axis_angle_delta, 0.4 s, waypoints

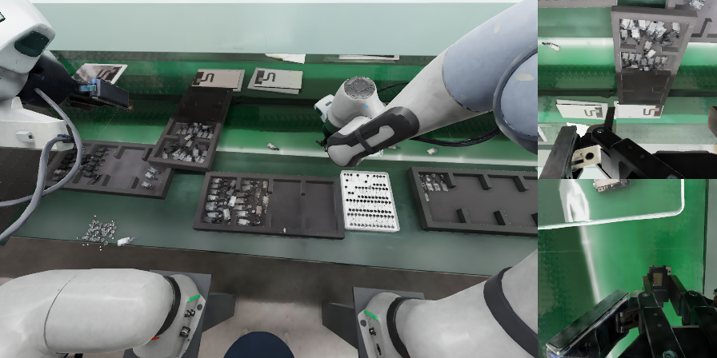R 574 -149 28, 27 2 -96, -96 10 -27, 21. L 350 366 400, 51 -1 -86, 0 100 -2, 88. Camera 43 10 704, 47 7 -88, 8 -100 -3

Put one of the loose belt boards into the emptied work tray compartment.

right position: -6.7 2.0 3.2; rotation: 0.02 0.74 -0.67 8.2; gripper: 0.0
left gripper: 8.8
